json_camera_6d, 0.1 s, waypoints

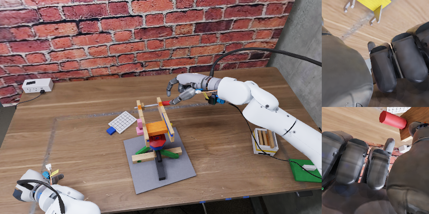R 38 -32 855, -50 63 60, 16 74 -65, 30, tips -58 -146 230, -54 -182 230, -26 -147 133, -5 -150 127, 11 -158 120. L -410 265 811, -4 47 88, -100 -3 -3, 78, tips -85 124 217, -85 217 217, -34 149 119, -14 153 120, 4 157 115. Camera 873, 0 -65 -76
{"right": {"position": [0.038, -0.032, 0.855], "rotation": [0.853, 0.223, 0.472, 0.164, 0.743, -0.648], "gripper": 0.030, "thumb": [-0.058, -0.146, 0.230], "index": [-0.054, -0.182, 0.230], "middle": [-0.026, -0.147, 0.133], "ring": [-0.005, -0.150, 0.127], "little": [0.011, -0.158, 0.120]}, "left": {"position": [-0.410, 0.265, 0.811], "rotation": [-0.011, 0.881, -0.474, -0.999, -0.028, -0.028], "gripper": 0.078, "thumb": [-0.085, 0.124, 0.217], "index": [-0.085, 0.217, 0.217], "middle": [-0.034, 0.149, 0.119], "ring": [-0.014, 0.153, 0.120], "little": [0.004, 0.157, 0.115]}}

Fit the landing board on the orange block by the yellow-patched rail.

{"right": {"position": [0.038, -0.032, 0.855], "rotation": [0.856, 0.226, 0.466, 0.157, 0.744, -0.649], "gripper": 0.032, "thumb": [-0.058, -0.146, 0.230], "index": [-0.054, -0.181, 0.230], "middle": [-0.026, -0.147, 0.132], "ring": [-0.005, -0.150, 0.127], "little": [0.011, -0.158, 0.120]}, "left": {"position": [-0.417, 0.275, 0.815], "rotation": [0.012, 0.874, -0.485, -1.000, -0.004, -0.030], "gripper": 0.081, "thumb": [-0.085, 0.125, 0.217], "index": [-0.085, 0.216, 0.217], "middle": [-0.034, 0.149, 0.120], "ring": [-0.014, 0.153, 0.120], "little": [0.004, 0.157, 0.115]}}
